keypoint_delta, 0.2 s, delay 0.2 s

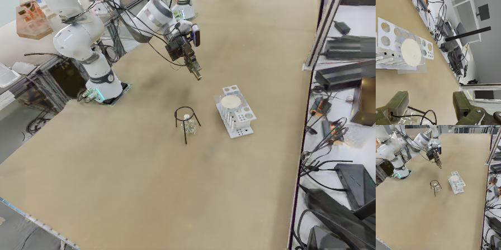R -13 502 705, 44 45 -78, 4 -87 -49, 63. Camera 713, -9 75 65, 99 12 0

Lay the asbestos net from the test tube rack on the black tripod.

R498583501539441474538423524
